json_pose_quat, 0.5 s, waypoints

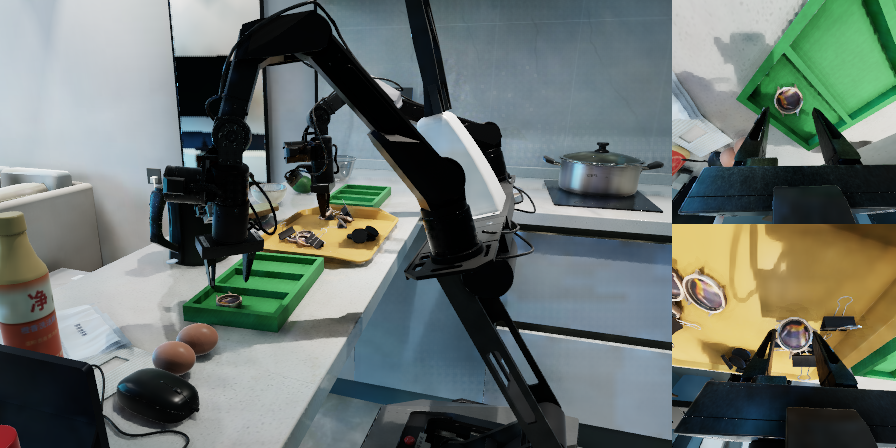R 372 -64 46, -8 -2 -100, 23 -97 0, 44. L 316 480 60, 16 -9 -98, -62 -79 -3, 52. Camera -152 1132 389, 37 -89 -28, -92 -38 0
{"right": {"position": [0.372, -0.064, 0.046], "rotation": [0.004, 0.993, 0.113, -0.038], "gripper": 0.044}, "left": {"position": [0.316, 0.480, 0.060], "rotation": [0.017, 0.941, -0.326, 0.089], "gripper": 0.052}}

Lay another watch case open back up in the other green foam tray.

{"right": {"position": [0.395, -0.228, 0.074], "rotation": [-0.068, 0.962, 0.256, 0.070], "gripper": 0.033}, "left": {"position": [0.290, 0.283, 0.066], "rotation": [-0.009, 0.939, -0.343, 0.034]}}
